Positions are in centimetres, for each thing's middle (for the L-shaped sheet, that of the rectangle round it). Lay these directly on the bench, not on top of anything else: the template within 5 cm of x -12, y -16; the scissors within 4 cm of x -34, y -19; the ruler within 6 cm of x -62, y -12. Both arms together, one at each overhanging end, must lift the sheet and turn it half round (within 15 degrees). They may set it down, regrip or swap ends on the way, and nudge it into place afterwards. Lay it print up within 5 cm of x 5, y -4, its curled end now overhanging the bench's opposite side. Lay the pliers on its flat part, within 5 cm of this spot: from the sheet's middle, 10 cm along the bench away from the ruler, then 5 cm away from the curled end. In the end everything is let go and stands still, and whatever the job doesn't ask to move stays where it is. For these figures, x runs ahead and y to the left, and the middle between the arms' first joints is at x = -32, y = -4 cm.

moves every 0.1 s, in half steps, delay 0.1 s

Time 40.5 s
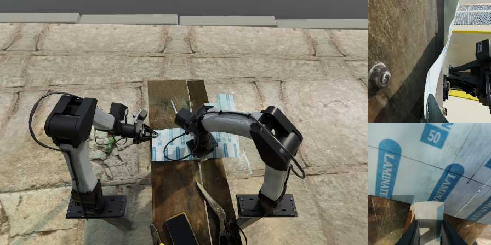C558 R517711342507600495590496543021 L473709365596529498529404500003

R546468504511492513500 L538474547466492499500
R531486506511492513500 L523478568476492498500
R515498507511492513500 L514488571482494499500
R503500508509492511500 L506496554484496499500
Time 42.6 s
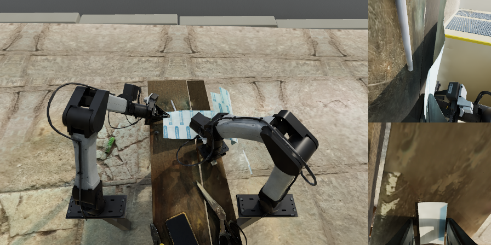C558 R525717341501600497589500545038 L481707387596529497529405513003

R505494508506496502500 L498494500
R505494508506496500500
R507494508506496500500
R505494508506496500500
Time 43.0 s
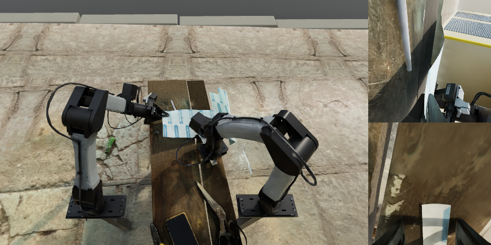C558 R525717341500600497589501545046 L481706387596528497528405515003

R505494508506496500500
R505494508506496500500
R505494508506496500500
R505494510506496500500
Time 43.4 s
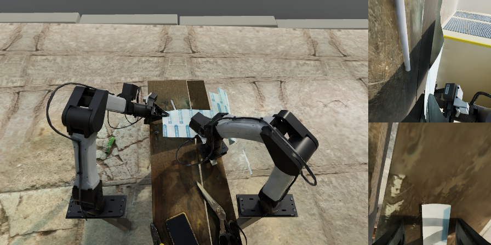C558 R525717341500600497589501545046 L481706387596527497528405515003

R505494510506496500500
R505494508506496502500
R505494508506496500500
R505494508506496500500
R505494510506496502500
R505494508506496500500
R505494508506496500500
R505494510506496500500
R505488508506496502500
R505482508506496500500
R504466506506496500500
R502450506506496502500
R507442513512498503521
R504432530521498508521
R520436547533500509523
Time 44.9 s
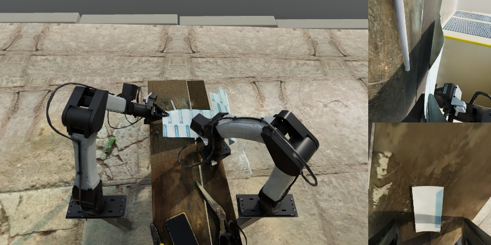C558 R528716338505600493589498545062 L481706387596527497527405515003

R540446555539502505514
R562460553544502499507
R574470552550502494500
R578470554552502492500
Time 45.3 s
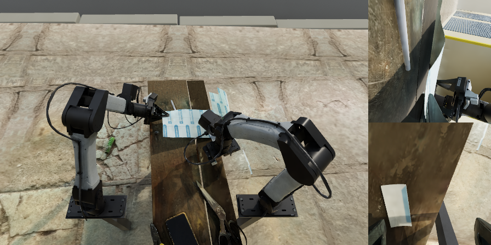C558 R535712343505600507591493540080 L481706387596527497527405515003

R581470556554502492500
R583470556553502490500
R584470552551502488500
R580474550551502488500
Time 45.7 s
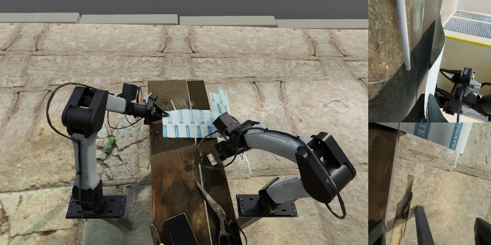C558 R549713350509594532593481532080 L481706387596527497527405516003

R578478548551502488500
R563494539549502486500
R551510532549504486500
R538532523547504484500
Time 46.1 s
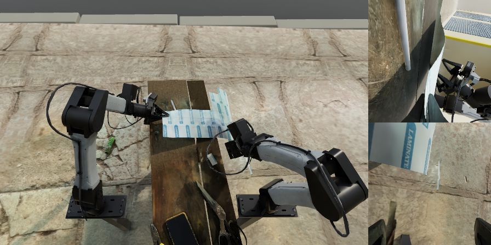C558 R557715356511585552593473524080 L481706387596527497527405516003

R531544518543508485500
R529554510533508483500
R525548506525506484500
R520534504519506486500
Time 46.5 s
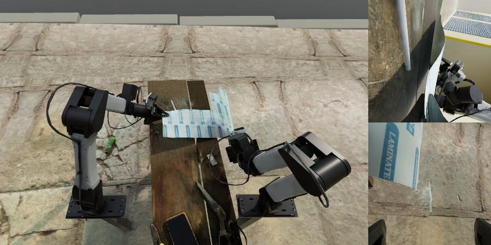C558 R561725360515570569593467513080 L481706387596527497527405516003

R516524505513504489500
R511516509511502491500
R505510514509500493500
R503506514509500493500
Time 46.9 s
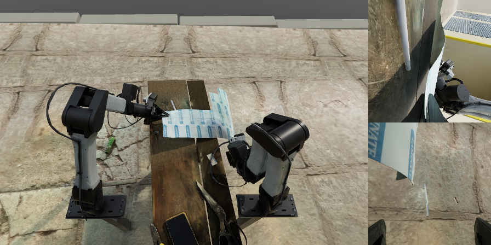C558 R563734359519567572593463510080 L481706387596527497527405515003

R501500516510500495500
R501496514508500495500
R499494518508500497500
R498492520510500497500
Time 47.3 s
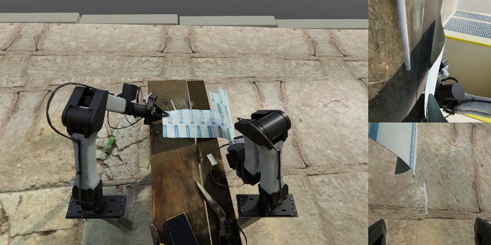C558 R564736358519567572592462510080 L481706387596527497527405515003

R496496522510500497500
R496490522510500499500
R494484525512500499500
R492478529512500499500
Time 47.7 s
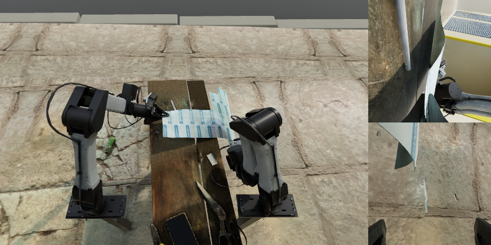C558 R564739358519567572592462511080 L481706387596527497527405515003

R494480525512500499500
R492478527512500499500
R494480525512500499500
R494480523510500499500
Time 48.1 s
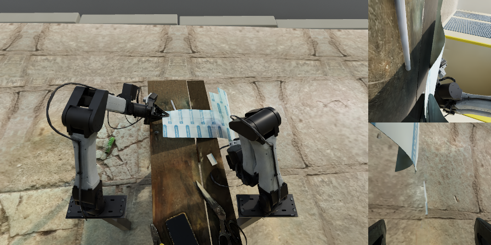C558 R564738359520566573592461510080 L481706387596527497527405515003

R495484518508500501500
R495486514506500502500
R498494506
R498496504
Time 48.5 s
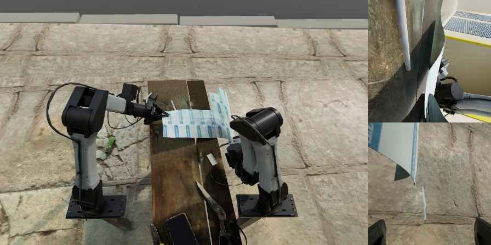C558 R563736361520563575592461509080 L481706387596527497527405515003

hold
hold
R499502516
R501506532
R498508546
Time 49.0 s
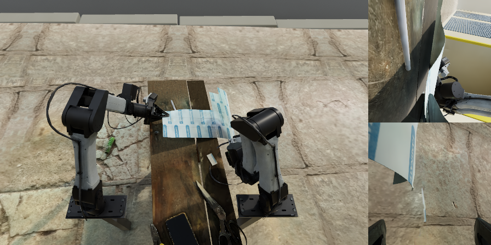C558 R563736363521562575592461507080 L481706387596527497527405515003

R493514543496496500500
R490516527494492500500
R488514521494492500500
R489516515492492501500
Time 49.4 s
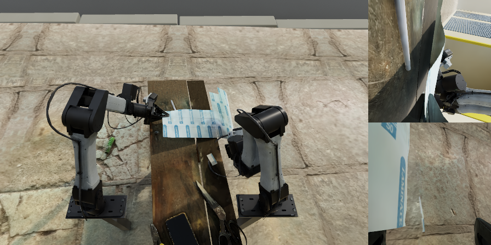C558 R564736370522560577592460505080 L481706387596527497527405515003

R489516517492494501500
R489512515492494503500
R489510515494494502500
R487506515496494504500
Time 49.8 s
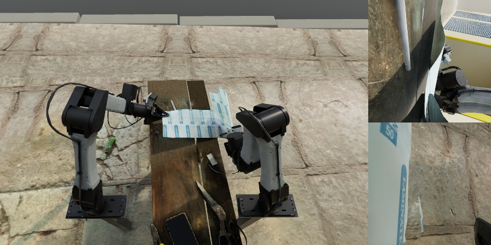C558 R564737374523562575591459506080 L481706387596527497527405515003

R487506517498494504500
R487506515496494504500
R489506509496494504500
R488506505496494504500
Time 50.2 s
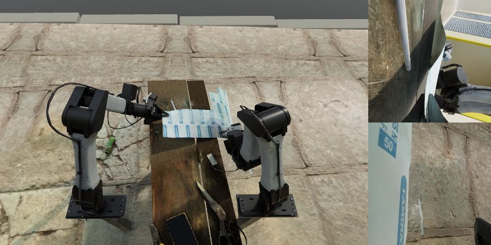C558 R563737376522562575591459506080 L481706387596527497528405515003

R488504503498496504500
R488504503498496504500
R488504503498496504460
R490504503498496504460
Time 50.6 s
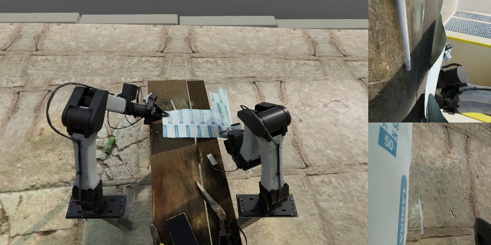C558 R563737376522563575591459507070 L481706387596528497528405515003

R490504503498496504460
R494502500498498504460
R496502500500498502470
R498500500500500502494
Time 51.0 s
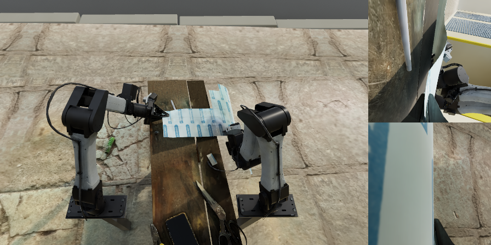C558 R562738376520564574592461509002 L481706387596528497528405515003

hold
hold
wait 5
R502490502502498498506 L500494498
R502480504502498496500 L498490496
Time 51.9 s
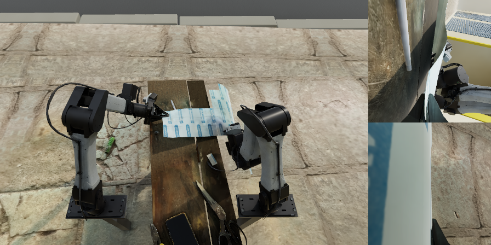C558 R562738376520564575592461509002 L481706387596528497528405515003

R507456508501494490500 L497480492498498500500
R509438511503490484500 L495468486498496498500
R511426513504488480500 L497460482
R513426511502486478500 L496460480496496498500
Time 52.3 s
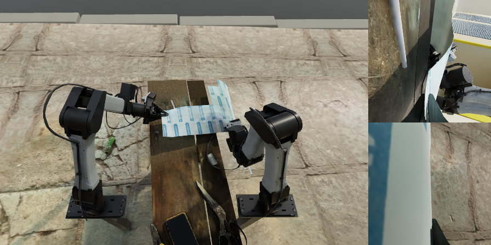C558 R562730378520562576590458510002 L480703387596527499527405515003

R515426511502486474500 L496464480494496498500
R513426513502484472500 L496466480496494498500
R509424515502484472500 L499464482496494496500
R506422520504482472500 L499464484496494498500
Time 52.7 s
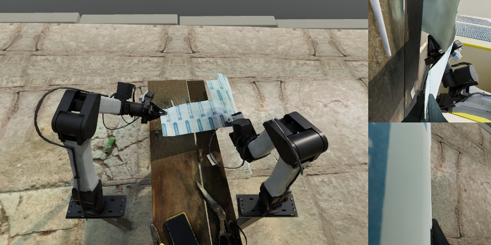C558 R564718380521559578586451514002 L479697384597526501526405515003

R504420522504482472500 L499462484496496498500
R502420522504480470500 L499462484496494498500
R500420522504480470500 L499464484496494498500
R498422522504480470500 L501466484494494498500
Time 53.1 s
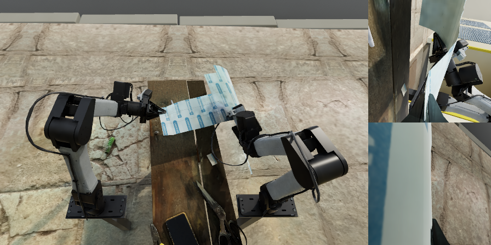C558 R565705383522554581580442517002 L479691381597524503523404516003

R490436531504474474500 L498470474494490498500
R483448539502468476500 L495474464492484501500
R468470549500456480500 L494478446488478501500
R456484558501450482500 L493482436488474501500
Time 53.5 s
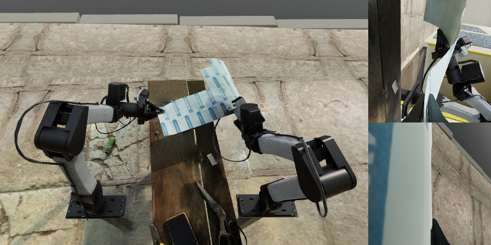C558 R564694388518548586571433523002 L477684376597522510520403516003

R445498561499444484500 L496486430486470499500
R436508559497442484500 L498490430482470499500
R430508558499442486500 L505490431482470497500
R422506556501440488500 L507486433486470497500
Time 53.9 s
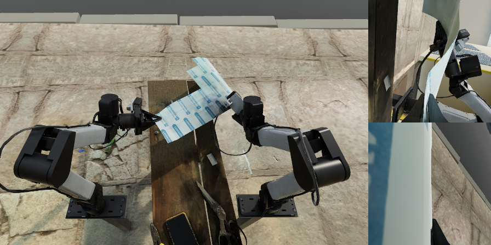C558 R559693396502547588562430536002 L476680365595522524517404521003

R414504553503440488500 L509488437486470497500
R410504549503438490500 L511488439488472497500
R405504544503440492500 L514490445490472497500
R401504538503440492500 L516492447490472497500
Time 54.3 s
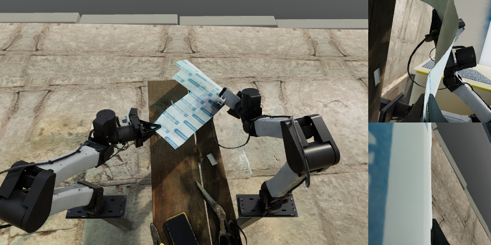C558 R549693405482546587549428548002 L477676354590520537511404525003

R398506532505440492500 L516494451490472497500
R400506528506442494500 L514494455490470497500
R399512520506444494500 L513496463492470497500
R403516514506448494500 L512498473494470498500
